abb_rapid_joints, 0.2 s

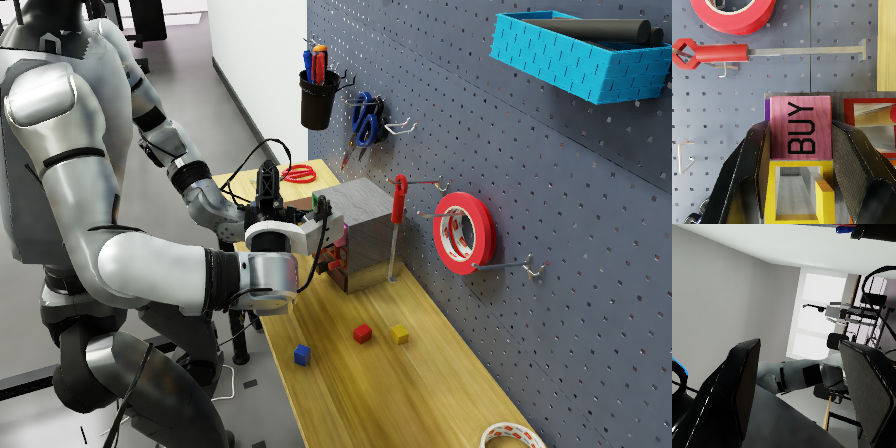R joints -29 -46 20 21 91 69 71, 225 -84 270, 15 92 35, 10 34 -93, 47. L joints -36 15 -73 27 35 38 39, 328 -12 122, 94 -35 -1, 0 1 -100, 34. Camera 162 -711 605, 20 81 -55, 97 -24 0
T_ROB_R: MoveAbsJ [-29.5,-45.9,20.4,21.2,91.0,68.8,70.8], vmax, fine, tool0;
T_ROB_R: g_MoveTo 47.0;
T_ROB_L: MoveAbsJ [-35.8,15.4,-72.5,27.3,35.4,38.2,39.1], vmax, fine, tool0;
T_ROB_L: g_MoveTo 33.7;

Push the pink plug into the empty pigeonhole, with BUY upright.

T_ROB_R: g_MoveTo 47.1;
T_ROB_L: MoveAbsJ [-36.2,15.1,-72.1,27.3,35.5,39.5,38.4], vmax, fine, tool0;
T_ROB_L: g_MoveTo 20.7;
